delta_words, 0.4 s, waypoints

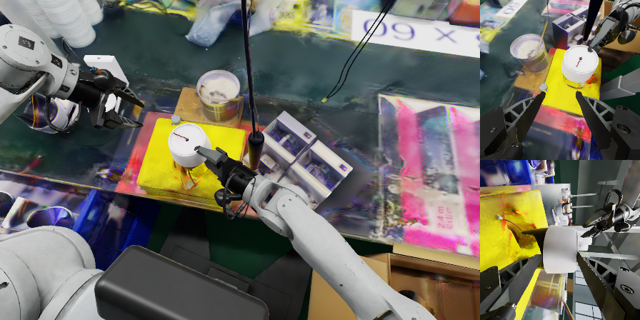R -100 643 275, -78 19 60, -15 -98 12, 65. L -254 578 362, 59 81 5, 9 0 -100, 62. Camera 818, 0 93 38, 100 0 0

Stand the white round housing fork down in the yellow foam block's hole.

R left 1 down 14 tipaway 0 close 40 L right 8 down 22 away 15 tipnear 1 tipleft 2 close 4
